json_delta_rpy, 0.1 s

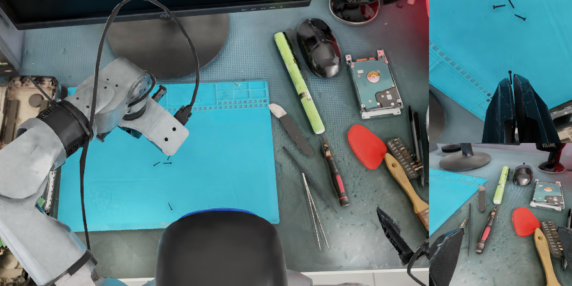R 162 -274 110, 88 40 -27, 40 -91 -3, 82. L 301 132 67, -1 5 -100, -81 59 4, 1. Camera -2 15 851, 33 -1 -94, -3 -100 0

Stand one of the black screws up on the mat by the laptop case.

{"left": {"position": {"x": 2.7, "y": 5.8, "z": -3.7}, "rotation": {"roll": 4.6, "pitch": -3.8, "yaw": -2.0}, "grip": 0.00}}
